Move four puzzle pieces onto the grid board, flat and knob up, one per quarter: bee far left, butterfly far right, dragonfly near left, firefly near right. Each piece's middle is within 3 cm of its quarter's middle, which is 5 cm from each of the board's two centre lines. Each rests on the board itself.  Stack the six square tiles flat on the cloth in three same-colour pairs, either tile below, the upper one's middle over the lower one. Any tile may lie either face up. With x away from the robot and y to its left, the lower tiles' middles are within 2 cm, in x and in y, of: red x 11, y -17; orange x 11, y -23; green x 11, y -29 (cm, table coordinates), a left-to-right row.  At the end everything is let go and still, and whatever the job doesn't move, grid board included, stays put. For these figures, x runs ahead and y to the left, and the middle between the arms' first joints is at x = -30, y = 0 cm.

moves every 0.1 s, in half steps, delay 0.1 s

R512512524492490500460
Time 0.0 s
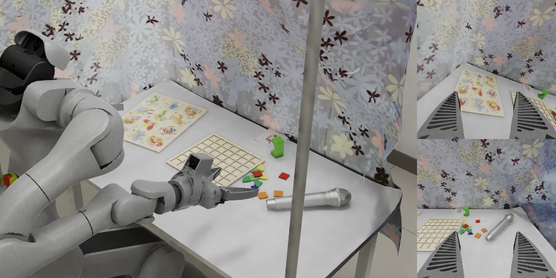C534 R517761594566536566571500429119e391721493 L423760688564535569577468445119e322719557

R526522550484480498460
R530514557486480497460
R532512561486480497460
R532520564482476498465
R528512551484480498490
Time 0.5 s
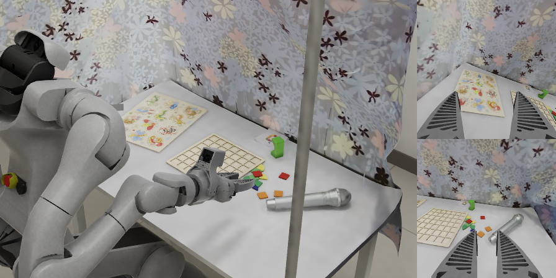C534 R522768604556545569580492441036e410740496 L423760688564535569577468445119e322719557

R529510553483480500500
R528518560479476501500
R526506541484484498500
R524504541482484498500
R516518551477478503500
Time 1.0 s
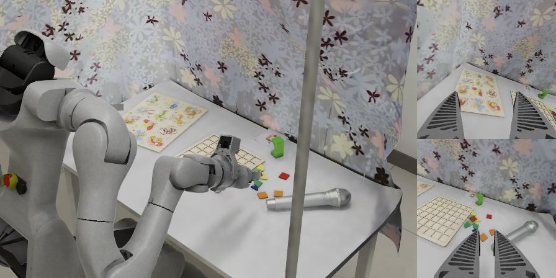C534 R528772615544557570589485457031e444753503 L423760688564535569577468445119e322719557

R526512553473476501500e702462510
R526510547473478501500e732412497
R533512540465478501500e749370503
R539514540458476502500e750350536
R546506536453476501500e740330563
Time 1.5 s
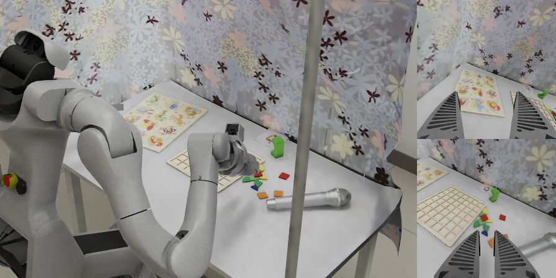C534 R526778627528569567596484477031e479746508 L423760688564535569577468445119e322719557

R565492529453480498500e711322585
R579478524458484497500e671326596
R575468525460486497500e634336604
R563464528463488500500e612336612
R553460532462486501500e593332621
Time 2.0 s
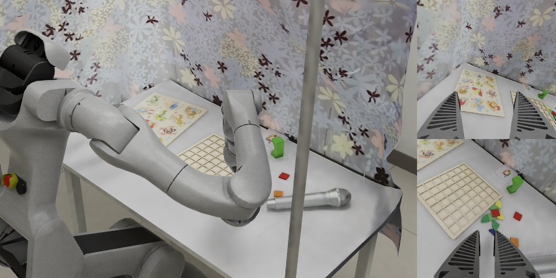C534 R526785634513588547599486500031e512721524 L423760688564535569577468445119e322719557

R545458532458486502500e577322637
R536454534456484504500e557318653
R536454540455484502500e533326669
R546450547456486498500e506344675
R554458570466488497500e478378672
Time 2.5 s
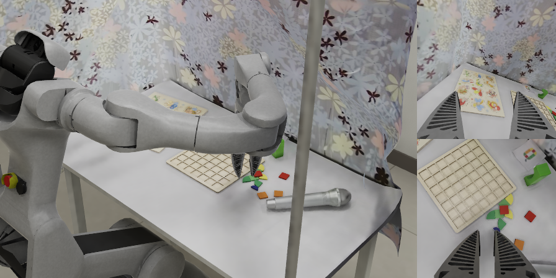C534 R526787636500599517599497515031e522697549 L423760688564535569577468445119e322719557

R547474588480490497500e457424651
R526494575489492500500
R513512551496494499500
R508524531
R505532514
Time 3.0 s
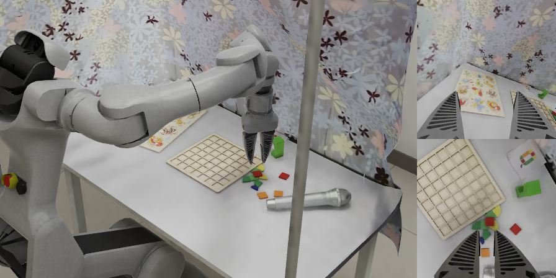C534 R534786649501600502598499520031e516683577 L423760688564535569577468445119e322719557

R503530509497498500500e487506521
R501524507e487500521
R500512514
R500510511
R500512506
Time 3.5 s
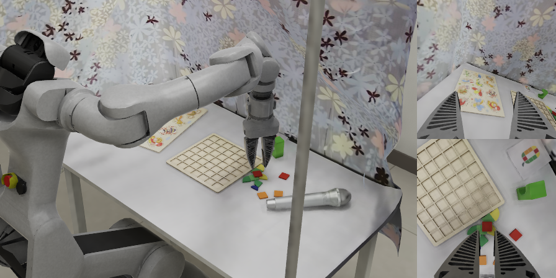C534 R536791651501600501598499521031e513685581 L423760688564535569577468445119e322719557

R500514503
R503514503
R501514504499500501500
R500512503e491498511
R499508501
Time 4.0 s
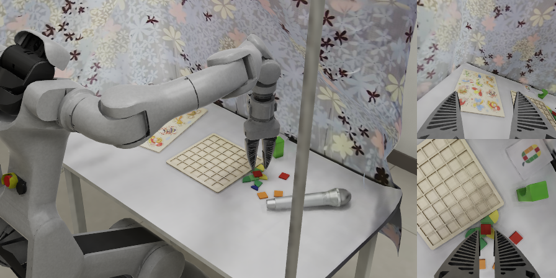C534 R536794651500600500598500521031e512686582 L423760688564535569577468445119e322719557

R501496507
R500496506
hold
hold
hold
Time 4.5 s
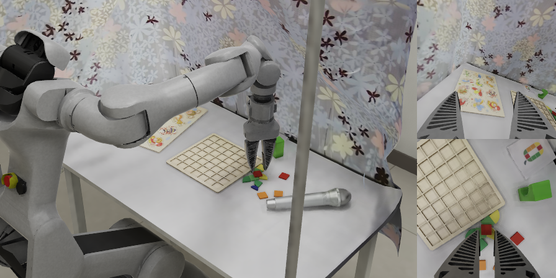C534 R536795652500600500598500521031e512686583 L423760688564535569577468445119e322719557

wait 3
R500508503500498500500
R497516506
R496516501
R497516497
R500516497
R503518497
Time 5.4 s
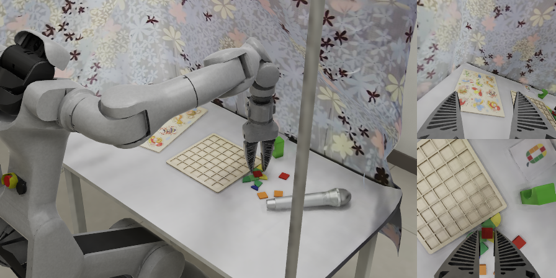C534 R535797653500600501598500522031e511687584 L423760688564535569577468445119e322719557

R501516499
R501514499
R501512496
R503512497
R501512496
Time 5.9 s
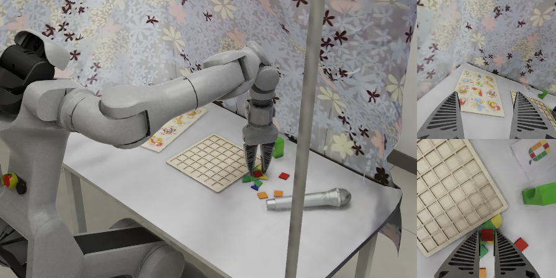C534 R535799653500600501598500522031e511689584 L423760688564535569577468445119e322719557

R500508497
R500506497
R500506497
R500504497
R500504497
R500504497
R500504497
R500504497
R500504497
R500504497
R500504497
R500504497
R500504497
R500500497
R500496497
R500498497
R503498497
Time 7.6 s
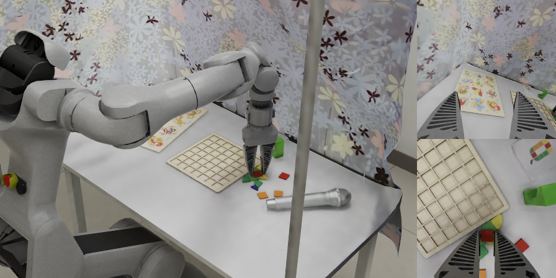C534 R535800653500600501598500522031e511689584 L423760688564535569577468445119e322719557

R503500497
R501500496
R501500496
R501500496
R503500497
R503500497
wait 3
R499500499500498500484
R500500500500498500484
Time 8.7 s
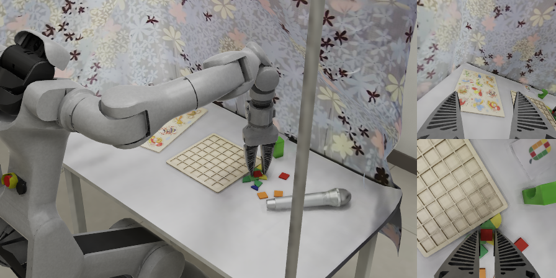C534 R535800652500600501598500522027e511689584 L423760688564535569577468445119e322719557

R500498500500498500493
R501498501500500500494
R500500503500500500494
R500500503500500500494
R499502501500498500504
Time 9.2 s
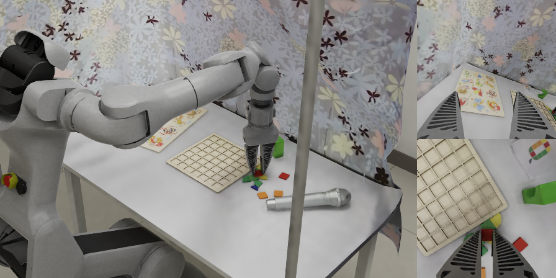C534 R536799652500600500598500522022e511689584 L423760688564535569577468445119e322719557

hold
hold
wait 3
R490470484500496500500
R479440470500492500500
R471440456500490500500
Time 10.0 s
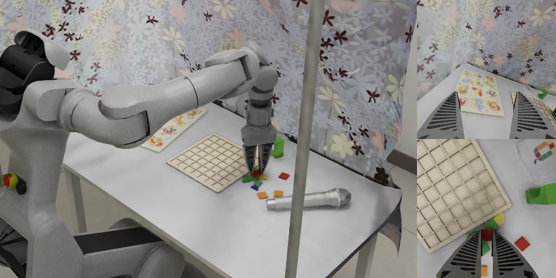C534 R534797650500600500597500526022e512686582 L423760688564535569577468445119e322719557

R464462449500490500500
R460476441501490501500
R475482460501494501500
R475488460500494500500
R464492451501492499500
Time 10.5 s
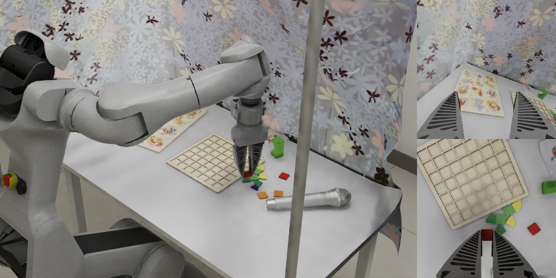C534 R526791639500600500594500534022e520677569 L423760688564535569577468445119e322719557

R456494440500490500500e516470448
R472494457500494500500e507468468
R474494467501492499500
R462498458501488499500
R457502444500488500500
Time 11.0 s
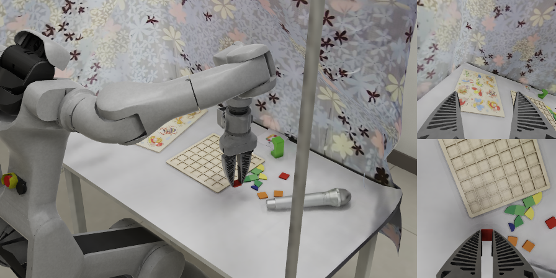C534 R517791628500600500591500542022e522673560 L423760688564535569577468445119e322719557

R472500457500494500500
R483514469500496500500
R488526476500496500500e502492490
R486528480500494500500e500492494
R489516494
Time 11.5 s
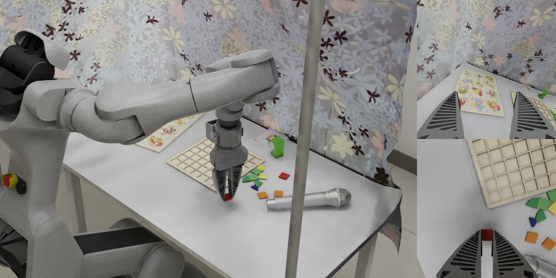C534 R510795618500600500588500547022e524673554 L423760688564535569577468445119e322719557

R493514496
R493514493500498500500
R492514491
R496512493500498500500
R497510494e499492501
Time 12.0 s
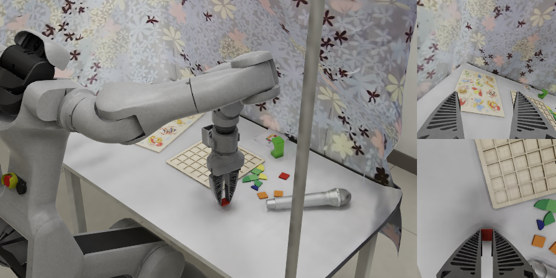C534 R509798617500600500587500549022e524673553 L423760688564535569577468445119e322719557

R496510496500498500500e499490501
R497500503
R500500503
R500504503
R501504501
